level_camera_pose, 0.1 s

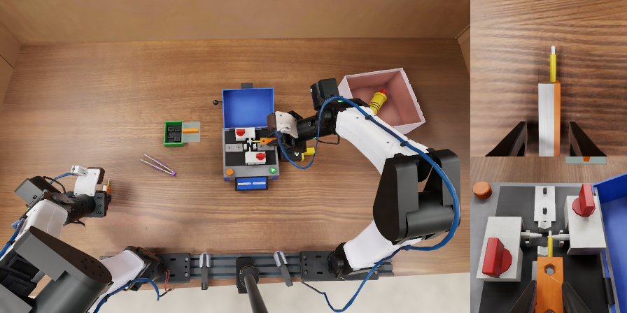R 104 693 271, -75 66 -1, -2 -1 100, 18. L -383 771 120, 3 94 33, 100 -1 -4, 30. Camera 787, 0 95 31, 100 0 0
R526673318425566499498499600018 L404693280503594533600499496030

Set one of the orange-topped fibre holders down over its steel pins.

R525673317423564498497500600012 L404693280503594533600499496031
